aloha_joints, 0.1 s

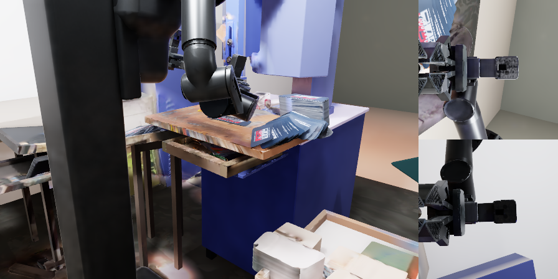R joints 17 -21 19 -108 -30 -10 61, 272 33 221, 17 95 25, 97 -12 -19, 10. L joints -8 64 -33 -117 49 3 -59, 277 60 226, -17 -97 -19, -98 13 18, 19. Camera -658 -868 362, 70 64 -31, 67 -74 0
[-0.145, 1.118, -0.568, -2.048, 0.856, 0.058, -1.031, 0.18, 0.302, -0.370, 0.337, -1.886, -0.529, -0.175, 1.068, 0.10]

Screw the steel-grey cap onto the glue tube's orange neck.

[-0.144, 1.119, -0.568, -2.045, 0.856, 0.055, -1.033, 0.21, 0.302, -0.372, 0.339, -1.886, -0.530, -0.176, 1.066, 0.00]
